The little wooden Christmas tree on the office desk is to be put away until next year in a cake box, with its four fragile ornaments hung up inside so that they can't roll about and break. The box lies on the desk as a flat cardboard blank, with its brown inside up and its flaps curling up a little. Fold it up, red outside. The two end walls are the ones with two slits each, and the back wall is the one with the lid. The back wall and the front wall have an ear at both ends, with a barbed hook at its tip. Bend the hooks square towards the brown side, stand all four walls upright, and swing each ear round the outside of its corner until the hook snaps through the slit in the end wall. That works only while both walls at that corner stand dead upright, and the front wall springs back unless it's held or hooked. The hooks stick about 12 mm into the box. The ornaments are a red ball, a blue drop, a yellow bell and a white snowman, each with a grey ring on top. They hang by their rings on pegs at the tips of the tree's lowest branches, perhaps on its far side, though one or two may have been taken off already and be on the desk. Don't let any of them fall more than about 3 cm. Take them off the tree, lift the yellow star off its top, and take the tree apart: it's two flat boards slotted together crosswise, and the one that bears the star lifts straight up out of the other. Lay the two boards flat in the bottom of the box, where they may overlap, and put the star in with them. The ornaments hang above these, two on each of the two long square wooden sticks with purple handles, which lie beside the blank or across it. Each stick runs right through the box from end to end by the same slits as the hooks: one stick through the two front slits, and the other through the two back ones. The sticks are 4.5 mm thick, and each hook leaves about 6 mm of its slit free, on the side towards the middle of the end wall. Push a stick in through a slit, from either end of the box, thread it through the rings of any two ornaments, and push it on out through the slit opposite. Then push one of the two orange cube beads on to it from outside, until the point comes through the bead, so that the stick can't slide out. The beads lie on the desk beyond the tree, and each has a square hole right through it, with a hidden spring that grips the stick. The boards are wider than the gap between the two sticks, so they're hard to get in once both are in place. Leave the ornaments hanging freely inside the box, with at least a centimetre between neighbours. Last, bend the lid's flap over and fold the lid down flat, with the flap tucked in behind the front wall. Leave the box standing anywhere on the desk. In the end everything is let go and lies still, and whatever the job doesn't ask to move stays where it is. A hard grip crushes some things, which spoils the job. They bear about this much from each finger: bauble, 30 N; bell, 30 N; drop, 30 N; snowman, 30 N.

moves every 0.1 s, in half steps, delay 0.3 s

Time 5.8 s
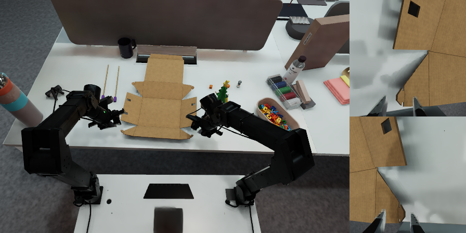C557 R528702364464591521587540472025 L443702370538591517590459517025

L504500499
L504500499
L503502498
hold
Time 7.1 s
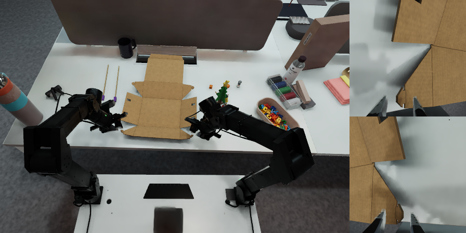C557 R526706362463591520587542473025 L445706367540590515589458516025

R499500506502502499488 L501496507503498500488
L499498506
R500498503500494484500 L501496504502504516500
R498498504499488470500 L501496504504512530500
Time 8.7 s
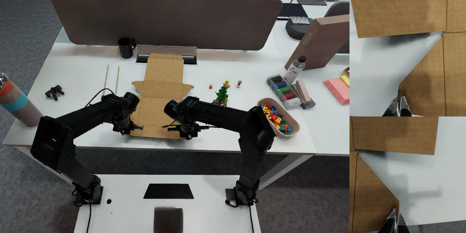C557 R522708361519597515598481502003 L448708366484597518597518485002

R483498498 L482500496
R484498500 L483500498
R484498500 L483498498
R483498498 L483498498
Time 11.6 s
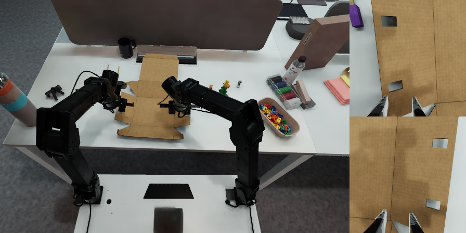C557 R510700392492594534600507503023 L441701396510594533599495485023

R518504580520494522500 L508496581517508474500
R521502578520494522500 L506496579516508475500
R524500578520494522500 L507494576516506475500
R528500574520494522500 L509494572516506475500
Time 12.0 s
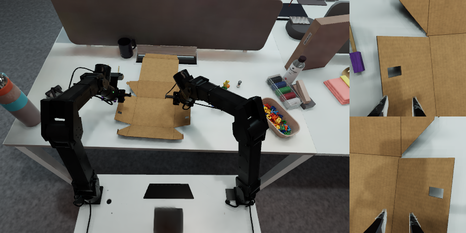C557 R513701406480588544598520505023 L440702410525588541597481482023

R518500555515494516500 L508494552512506480500
R513498546514494514500 L508494545511506481500
R509498541511494514500 L508494542510504484500
R512498541511496511500 L508494539510504484500
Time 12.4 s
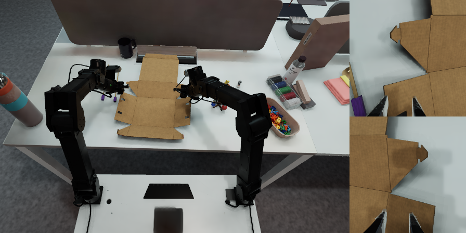C557 R519702418469580551595531509023 L440702422536580547593471479023

R513498536510498510500 L508492532507504487500
R504492530510496510500 L508492527506504488500
R504492528509496508500 L507494522507504489500
R503494523508498507500 L506496518505502491500
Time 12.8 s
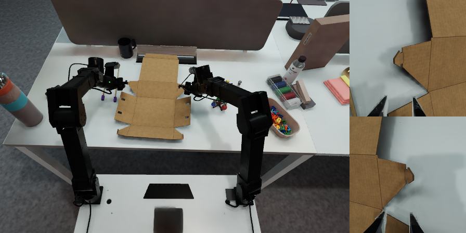C557 R522703423464576554592537511023 L440702429542576550591465476023

R503494523509498505500 L506494518505502491500
R503494523509498505500 L508492519505502491500
R505494522508496507500 L508492519505504491500
R502494519507496505500 L506494513505504493500
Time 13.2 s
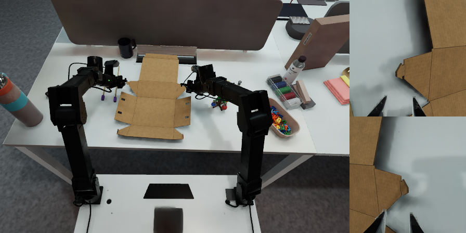C557 R523703426461574555591539512023 L440703432544574551590463476023

R498494514505498503500 L506494508503504495500
R496494511507498502500 L508494504503502495500
R496492508506498501500 L508494504503502495500
R496494508 L508494504503504495500
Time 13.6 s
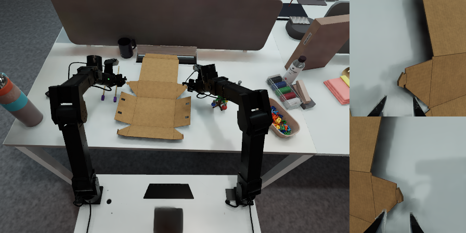C557 R525703428459572556590541513023 L440702434546572552589461475023

R497496505 L507494502
R497494505 L506496501
R497496505
R498496504
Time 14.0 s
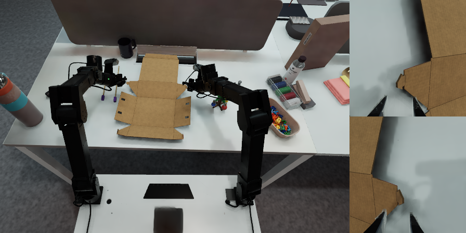C557 R525703429459571557590541514023 L440702434548571552588460474023

hold
hold
hold
hold
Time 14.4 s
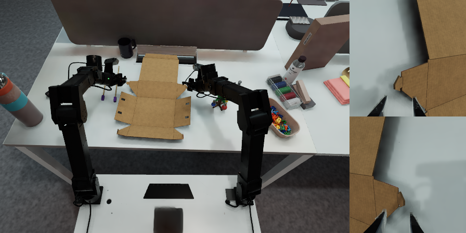C557 R524703429459570558590541515023 L441701435549570553587459473023

R493510508 L506512508501498502500
R487520516502502499500 L512522516
R484526518 L515528519501498504500
R488522517502504496500 L512524516
R494516515 L508514517502496503500
R499508508 L501506512
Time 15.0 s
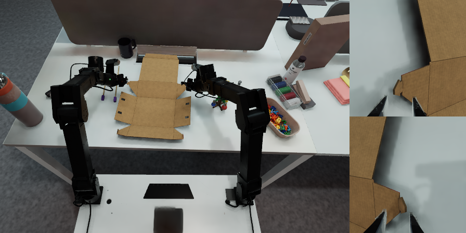C557 R522705431458570558590541516023 L442704436549570553587459473023

R501502504502502499476 L501500507502496503477
R501498502502502499476 L498500504501498502477
R501498502500502500488 L498500501501498502489
hold
